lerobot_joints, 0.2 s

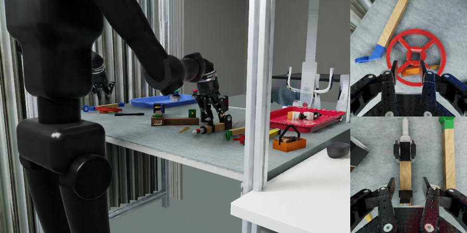R joints -26 -13 24 -78 65 26 75, 470 -223 50, 35 -3 -94, -9 -100 0, 51. L joints -27 46 -46 -88 -19 59 -41, 420 408 75, 40 30 -87, 54 -84 -4, 39. Camera -503 -952 289, 71 68 -19, 69 -72 -1
{"right_j1.pos": -26.4, "right_j2.pos": -13.2, "right_j3.pos": 24.3, "right_j4.pos": -78.2, "right_j5.pos": 64.6, "right_j6.pos": 25.7, "right_j7.pos": 74.9, "right_grip.pos": 58, "left_j1.pos": -27.4, "left_j2.pos": 45.9, "left_j3.pos": -45.8, "left_j4.pos": -88.3, "left_j5.pos": -19.2, "left_j6.pos": 58.5, "left_j7.pos": -40.6, "left_grip.pos": 44}

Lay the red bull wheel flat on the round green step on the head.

{"right_j1.pos": -26.4, "right_j2.pos": -13.2, "right_j3.pos": 24.3, "right_j4.pos": -78.2, "right_j5.pos": 64.6, "right_j6.pos": 25.7, "right_j7.pos": 74.9, "right_grip.pos": 57, "left_j1.pos": -23.6, "left_j2.pos": 41.6, "left_j3.pos": -37.2, "left_j4.pos": -85.3, "left_j5.pos": -30.2, "left_j6.pos": 59.5, "left_j7.pos": -49.5, "left_grip.pos": 43}
